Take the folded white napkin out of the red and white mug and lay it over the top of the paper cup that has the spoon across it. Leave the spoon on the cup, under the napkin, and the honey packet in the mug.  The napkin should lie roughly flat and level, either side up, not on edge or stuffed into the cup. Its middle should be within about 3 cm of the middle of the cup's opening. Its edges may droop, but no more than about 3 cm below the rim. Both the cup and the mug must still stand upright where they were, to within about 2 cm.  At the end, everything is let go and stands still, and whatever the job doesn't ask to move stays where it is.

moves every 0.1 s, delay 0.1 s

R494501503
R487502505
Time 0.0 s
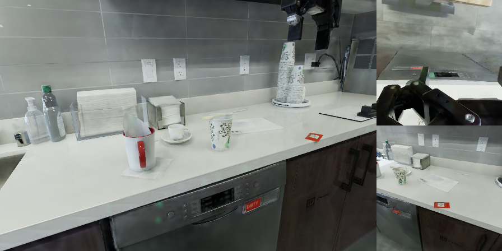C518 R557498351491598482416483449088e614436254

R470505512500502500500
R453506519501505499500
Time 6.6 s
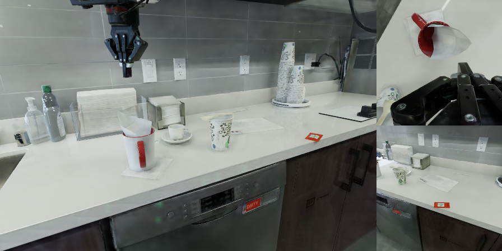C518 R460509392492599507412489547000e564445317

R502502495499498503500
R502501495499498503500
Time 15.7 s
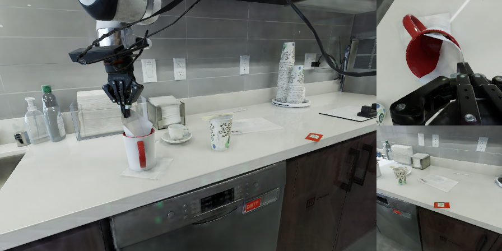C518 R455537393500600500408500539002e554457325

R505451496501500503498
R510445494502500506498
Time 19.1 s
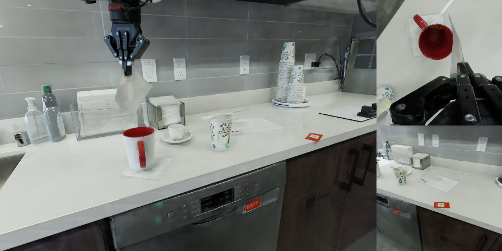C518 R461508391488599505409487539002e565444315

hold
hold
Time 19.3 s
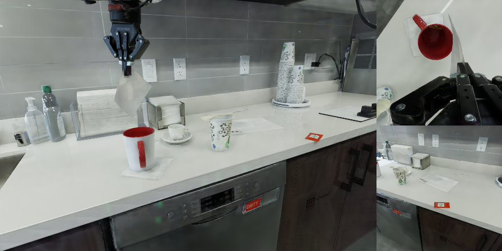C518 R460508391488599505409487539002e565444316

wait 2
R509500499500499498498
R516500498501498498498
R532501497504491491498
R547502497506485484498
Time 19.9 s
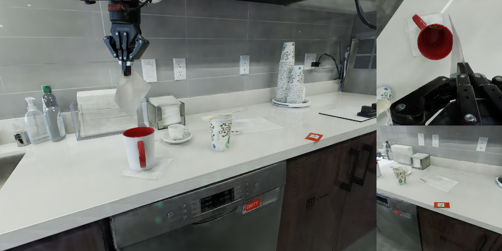C518 R460508391489599505408488538002e565444316

R559502496511476474498
R563500495514469467498
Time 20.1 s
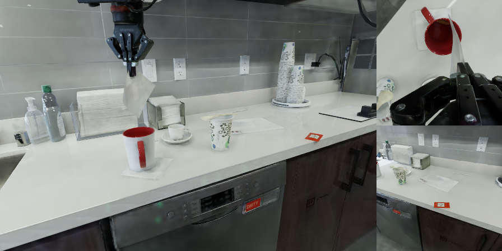C518 R465509392496600507405494531002e565443315

R561500494517463462498
R559499493517461460498
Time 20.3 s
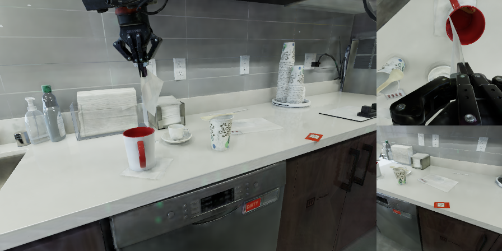C518 R473509392510598515401507515002e566442313

R559500494517460459498
R560499496517460458498
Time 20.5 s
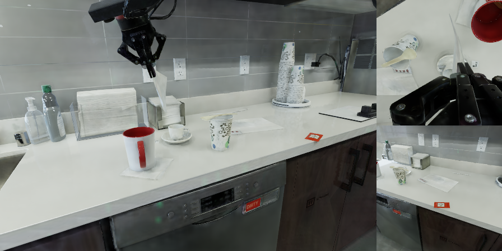C518 R479510392524593527403526498002e565441310

R562499497517459458498
R563498497517459458498
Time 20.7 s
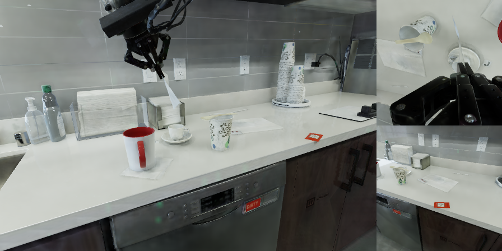C518 R485510393535584541413546482002e566439307

R563498498517459458498
R561499499517458459498
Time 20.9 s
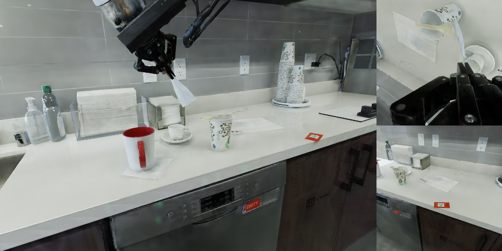C518 R492510393543571556429565472002e569437303

R561501500516460461498
R562503500514463464498
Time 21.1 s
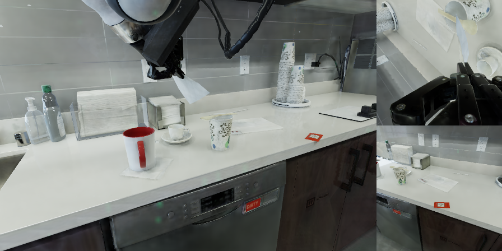C518 R499510395543557570450580467002e573435299

R561505502510471472498
R561507505507478479498
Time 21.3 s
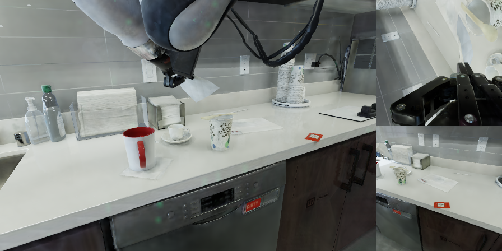C518 R505511396539543581470589467002e578432294

R551505506503486487498
R541504505501491492498
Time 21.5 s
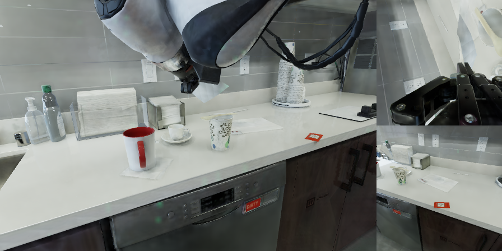C518 R512513398535537586482593468002e583431291

R526501501500494496498
R516500498500495497498
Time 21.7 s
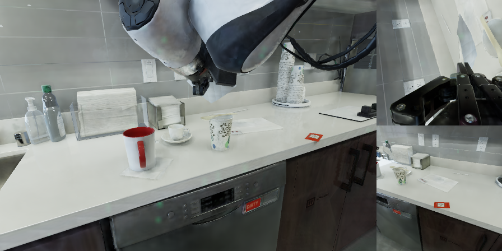C518 R517513399534535587486594468002e585430289

R510499496500496497498
R509500496499496498498
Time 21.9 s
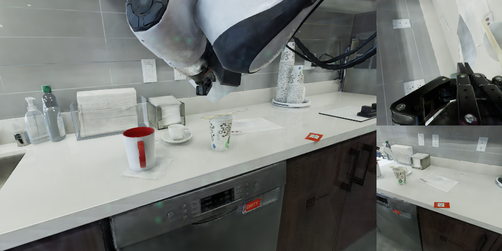C518 R519513399533535588486594468002e586430288

R508500497499496498498
R508499497499497498498
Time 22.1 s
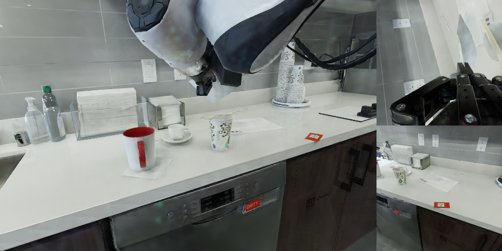C518 R519514399533535588486594468002e587430288

R509498497500497498498
R507498498
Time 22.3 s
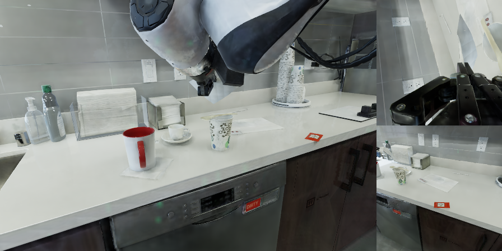C518 R519514399532535588488594467002e587430287

R504499499
hold
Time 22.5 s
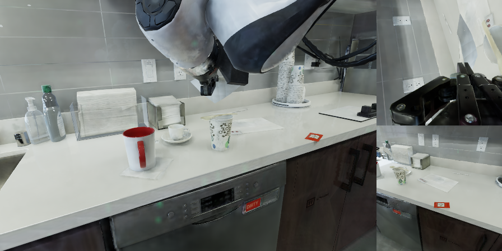C518 R521513398531534589489594467002e589430286

hold
R498501501
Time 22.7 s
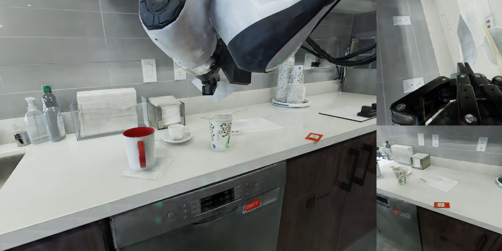C518 R521513398531534589489594467002e589430285

R498501502
R498501502
R498501502
R498501502
R498501502
R498501502
R498501501
R498501501
R498501501
R498500501
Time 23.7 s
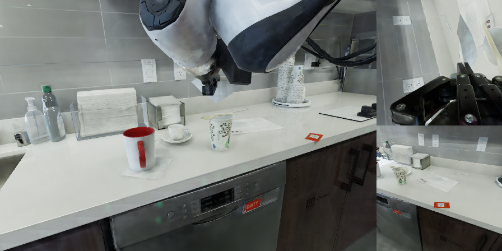C518 R521513398531534589489594467002e589430285

hold
hold
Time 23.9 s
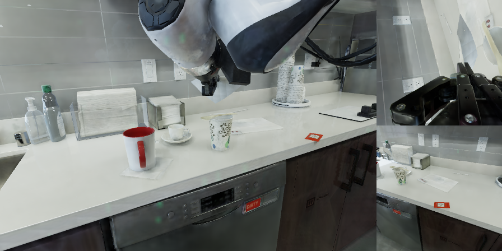C518 R521513398531534589489594467002e589430285

hold
hold
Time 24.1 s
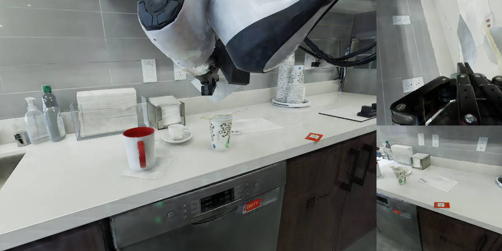C518 R521513399531534589489594467002e589430286

hold
R503502504
R505503508
R511508518
R515513526
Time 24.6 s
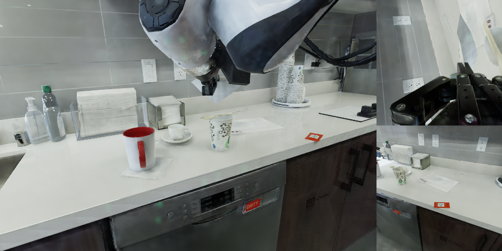C518 R522513400531534589490594468002e589430286

R518522531
R518530533
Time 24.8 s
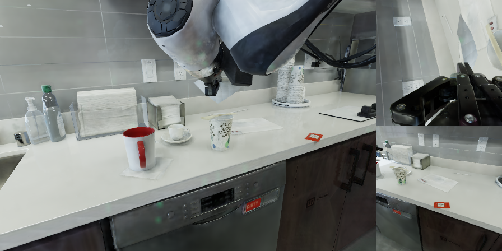C518 R524515404531534589490594468002e588430288

R511540521
R504547509
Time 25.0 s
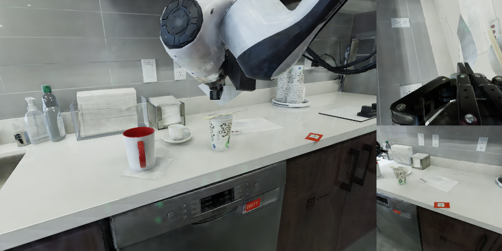C518 R528519409532534589490594468002e587430291

R496547496
R492544487
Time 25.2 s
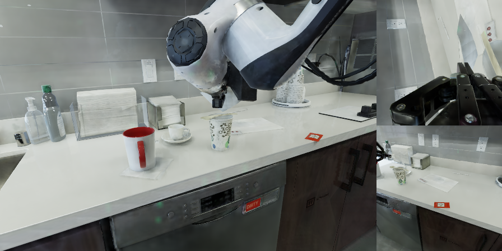C518 R529526410532534588490594467002e584431294

R492534484
R493525483
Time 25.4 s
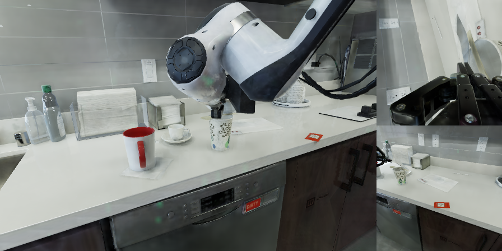C518 R527533409531536588490593466002e581432298

R496518485
R499515487
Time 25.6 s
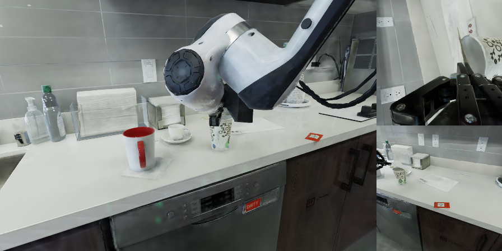C518 R526537408531537588489593465002e579433300

R501512490
R502511492
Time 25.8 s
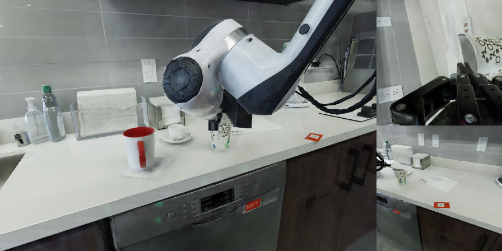C518 R525540407530537588489593465002e578434301

R502506493
R502502494
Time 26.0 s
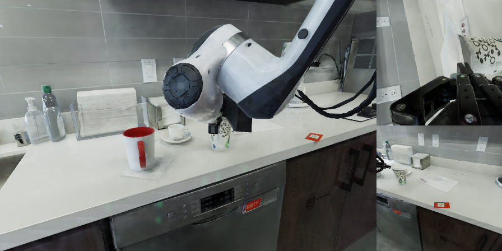C518 R526542407530537588489593465002e577434302

R502498494
R501497494503501500498
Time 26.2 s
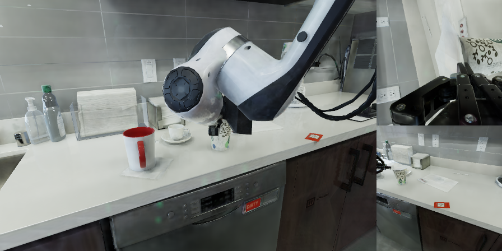C518 R526543406531537588489593465002e577434302

R501496494
R501496494
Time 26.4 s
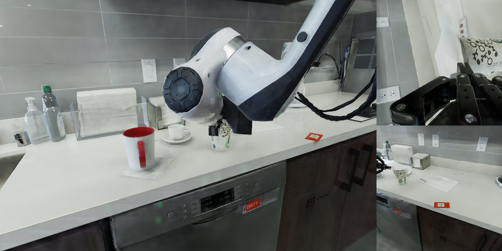C518 R526543406531536588489593465002e577434302

R501498494
R502499495
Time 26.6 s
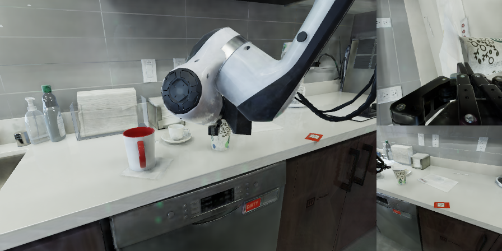C518 R525542406531535588489594467002e577434302

R503500497
R502499499
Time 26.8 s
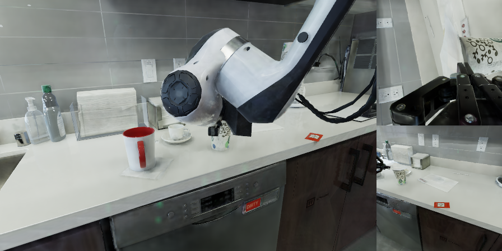C518 R525542405531534589489594467002e576434302

R502499500
hold
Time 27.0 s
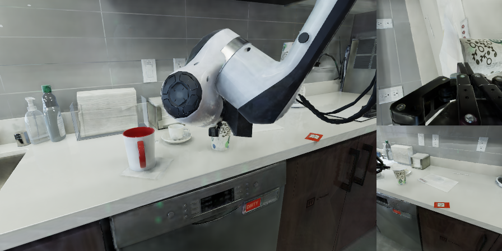C518 R526542405531534589489594468002e577434302

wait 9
R500500499499500500540
R500500499499500500540
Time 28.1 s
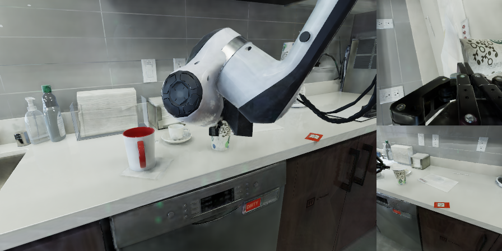C518 R526542405531534589489594468003e577434301

R499500498499500500540
R499501497499500500532
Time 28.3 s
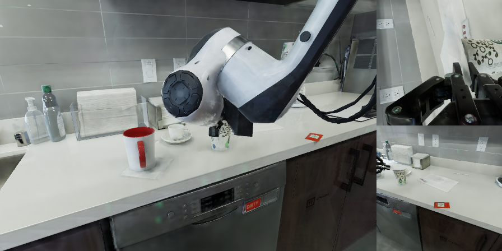C518 R526542405531534589489594468018e577434301

R496501489499500500525
R493501481499500500516
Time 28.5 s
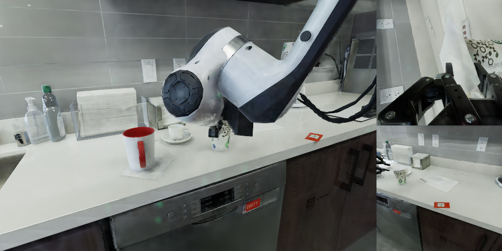C518 R526542405531534589489594468037e577434301

R486494464499500500510
R482487450
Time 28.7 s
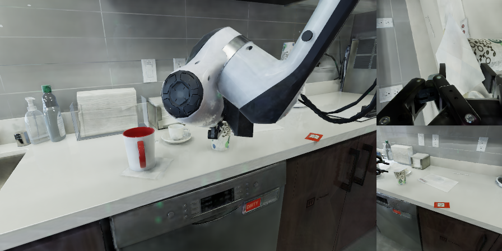C518 R525542403531534589489594467048e577434300

R482474449500501500506
R486463453
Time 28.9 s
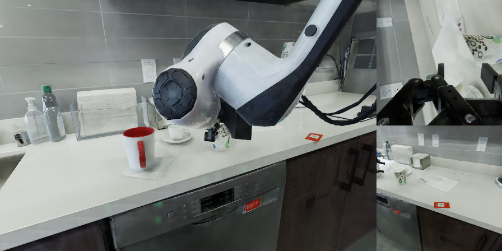C518 R522541396530535589488594468052e578433298

R492464467
R497470477
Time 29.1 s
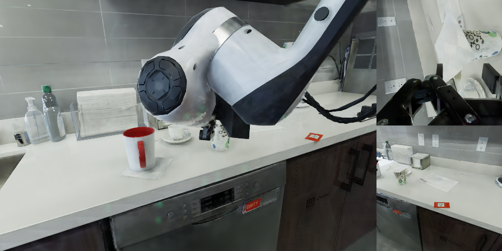C518 R519536390530534589488594468054e580432293

R501482486
R502493491498501498500
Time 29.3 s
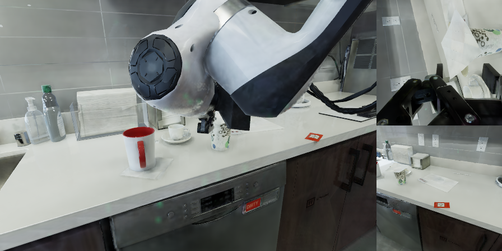C518 R518531387530534589487594469054e583431290

R502499494498501498500
R500502495498501498500
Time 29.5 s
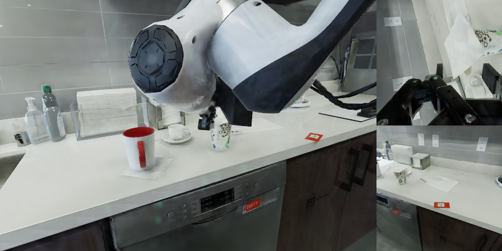C518 R519529386530533589487594469054e584431288

R499502495498501498500
R499502495498501498500
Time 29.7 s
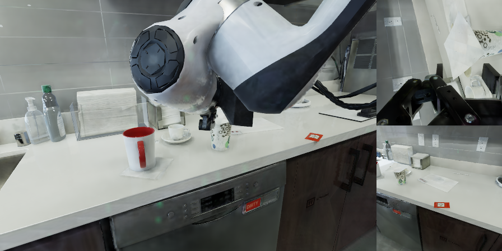C518 R519529386530533589488594469054e584431288

R498501496
R498500498
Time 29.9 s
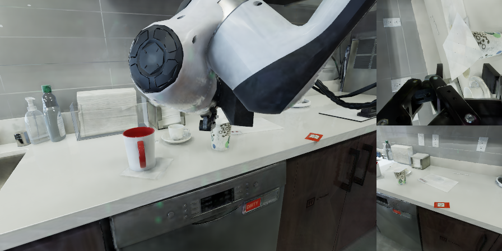C518 R520530385531534589488594468054e584431288

R498500499
R498499501
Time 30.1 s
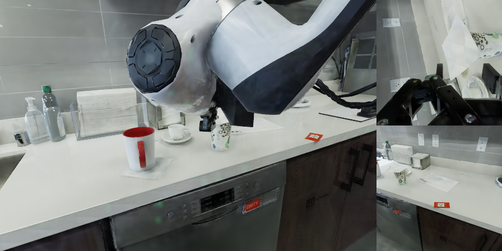C518 R520530385531534589489594468054e584431288

R498499501
R498499502
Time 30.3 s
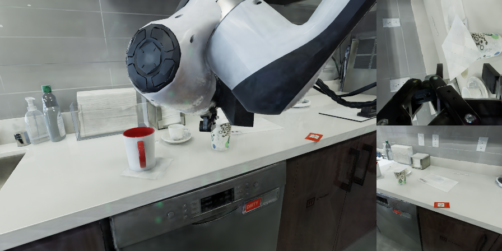C518 R520530385531534589489594468054e584431288

R498500501
hold
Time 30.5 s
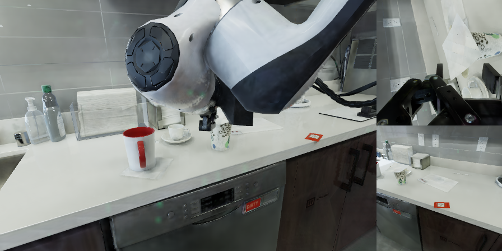C518 R519529385531534589489594468054e584431288

hold
hold
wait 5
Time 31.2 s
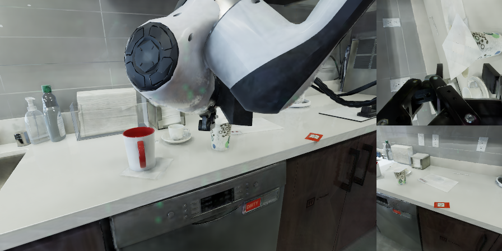C518 R519530385531534589489594468054e584431288

hold
hold
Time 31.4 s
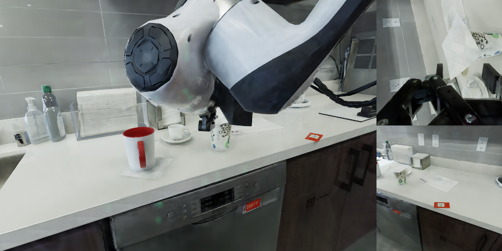C518 R519530385531534589489594467054e584431288

hold
hold
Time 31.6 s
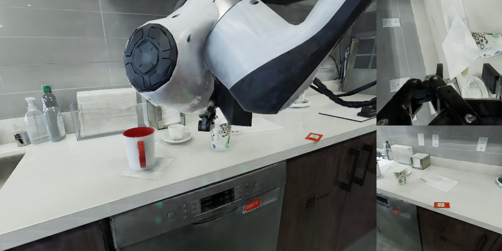C518 R519530385531534588489594467054e583431288

hold
hold
